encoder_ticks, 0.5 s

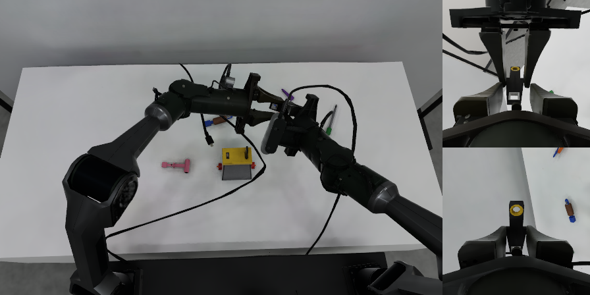R joints 29 87 -52 -81 17 23, 376 -104 302, 82 24 -51, -56 24 -79, 25. L joints -27 120 -90 -82 55 -15, 386 -76 301, 6 -94 -33, -57 24 -79, 35. Camera 20 38 954, 38 2 -93, -1 -100 -2
2382,3033,1458,1128,2239,2314,25,1741,3410,1020,1113,2676,1877,35

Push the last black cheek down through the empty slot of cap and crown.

2382,3033,1459,1129,2238,2313,36,1741,3409,1018,1113,2664,1878,0
